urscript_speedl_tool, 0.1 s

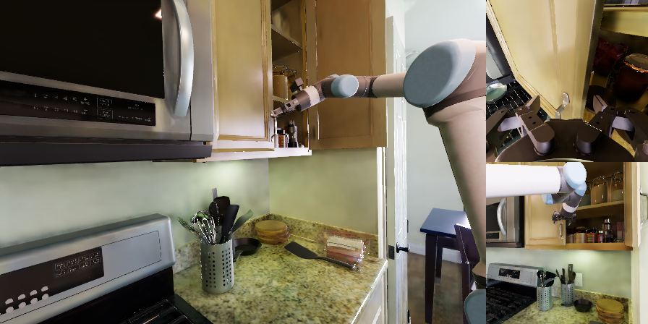R 124 -153 886, -91 42 -2, -2 0 100, 85. Camera 493, 0 4 100, 100 4 0

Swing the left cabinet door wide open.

speedl(in_tool([-0.025, -0.043, -0.049, -0.09, 0.00, 0.05]), a=5)
rq_move(0)
